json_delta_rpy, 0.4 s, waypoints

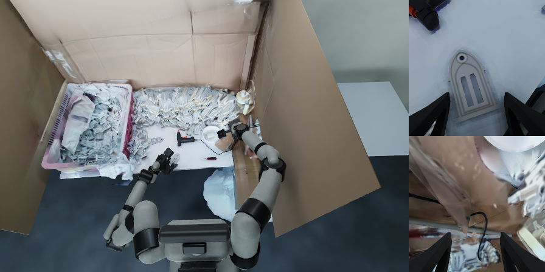R 598 -223 103, 35 -8 -94, 91 28 31, 50. L 463 152 17, 48 -53 -70, -73 -68 1, 57. Camera -81 -35 1228, 51 0 -86, -4 -100 -2

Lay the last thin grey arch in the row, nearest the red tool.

{"right": {"position": {"x": 0.0, "y": -0.1, "z": 0.0}, "rotation": {"roll": 0.2, "pitch": -0.4, "yaw": 0.1}, "grip": 0.56}, "left": {"position": {"x": 1.2, "y": -0.6, "z": 46.9}, "rotation": {"roll": -0.2, "pitch": -0.5, "yaw": -0.3}}}
